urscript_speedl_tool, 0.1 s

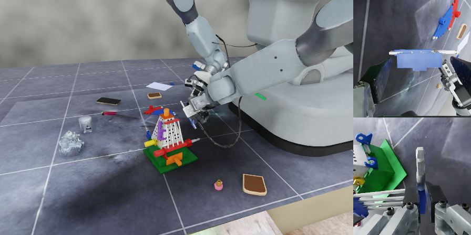R 48 480 964, -52 69 -50, 3 60 80, 10. L 68 447 854, -27 68 68, -47 -71 52, 74. Camera 584, 0 48 88, 100 0 0

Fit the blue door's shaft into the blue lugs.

speedl(in_tool([0.000, 0.000, 0.000, 0.00, 0.00, 0.00]), a=5) # right
rq_move(255) # right
speedl(in_tool([-0.003, 0.001, 0.006, -0.03, 0.00, 0.01]), a=5) # left
rq_move(170) # left
